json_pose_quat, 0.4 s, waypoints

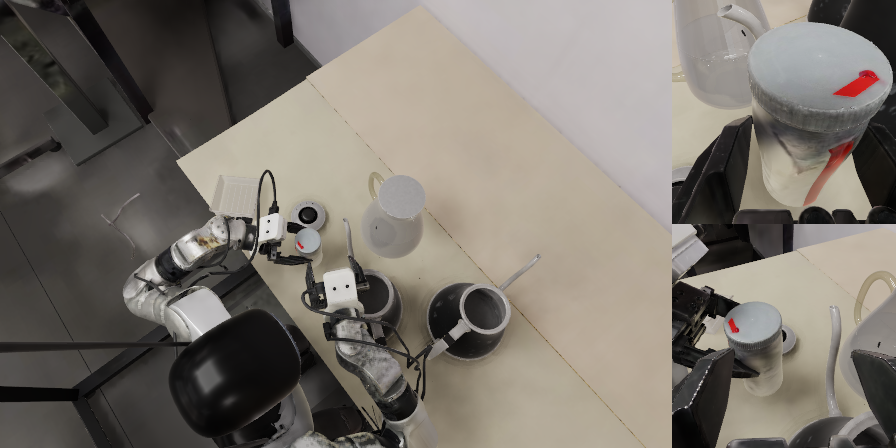R 223 96 203, 37 86 -36, 92 -40 -2, 67. L 220 169 133, 73 -57 -38, -61 -79 0, 50. Camera 102 -88 996, 21 29 -94, 81 -59 0
{"right": {"position": [0.223, 0.096, 0.203], "rotation": [0.315, -0.692, -0.447, -0.471], "gripper": 0.067}, "left": {"position": [0.220, 0.169, 0.133], "rotation": [0.179, 0.787, -0.271, 0.525], "gripper": 0.050}}

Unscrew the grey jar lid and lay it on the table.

{"right": {"position": [0.210, 0.144, 0.201], "rotation": [0.312, -0.691, -0.487, -0.433], "gripper": 0.068}, "left": {"position": [0.221, 0.168, 0.132], "rotation": [0.181, 0.787, -0.268, 0.526], "gripper": 0.008}}
